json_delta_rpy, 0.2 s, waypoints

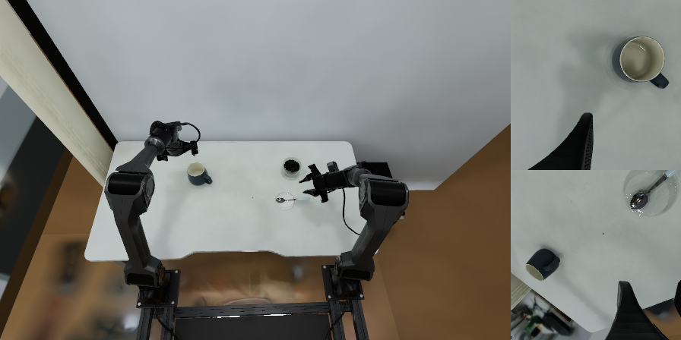R 333 -217 223, 27 56 -79, -79 -34 -51, 35. L 457 265 275, 29 3 -96, 18 -98 3, 100. Camera -189 4 1154, 54 -3 -84, -4 -100 1

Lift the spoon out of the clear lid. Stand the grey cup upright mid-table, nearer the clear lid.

{"right": {"position": {"x": 16.0, "y": -7.4, "z": -32.5}, "rotation": {"roll": 2.3, "pitch": 4.0, "yaw": -5.7}}, "left": {"position": {"x": 20.6, "y": -7.7, "z": -33.7}, "rotation": {"roll": -0.1, "pitch": 0.6, "yaw": 1.0}}}
